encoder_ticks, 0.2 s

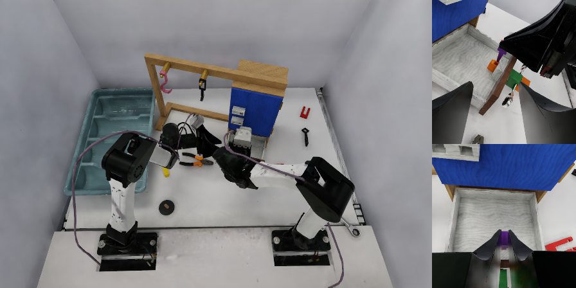R joints 52 94 46 5 66 31, 330 -125 122, 90 -33 -27, -30 -94 15, 9. L joints -26 120 51 69 58 -24, 339 -24 120, 12 -99 1, -91 -10 40, 59. Camera -167 10 942, 53 -2 -85, -2 -100 1
2638,3118,2577,2105,2796,2403,9,1753,3413,2628,2834,2707,1776,59

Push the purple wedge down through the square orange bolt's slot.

2638,3129,2573,2122,2795,2406,0,1753,3413,2628,2834,2707,1776,60
